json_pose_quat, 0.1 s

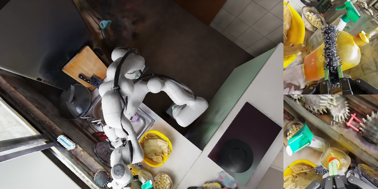R 629 274 330, 26 39 -88, 72 -69 -9, 2. L 579 188 181, 33 87 -36, 64 7 76, 19. Camera 263 57 1418, -12 -10 -99, -65 76 0
{"right": {"position": [0.629, 0.274, 0.330], "rotation": [0.134, -0.897, -0.372, -0.200], "gripper": 0.002}, "left": {"position": [0.579, 0.188, 0.181], "rotation": [0.073, -0.386, -0.728, -0.562], "gripper": 0.019}}

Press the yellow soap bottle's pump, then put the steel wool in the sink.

{"right": {"position": [0.632, 0.278, 0.319], "rotation": [0.134, -0.897, -0.371, -0.201], "gripper": 0.001}, "left": {"rotation": [0.074, -0.386, -0.728, -0.561], "gripper": 0.000}}
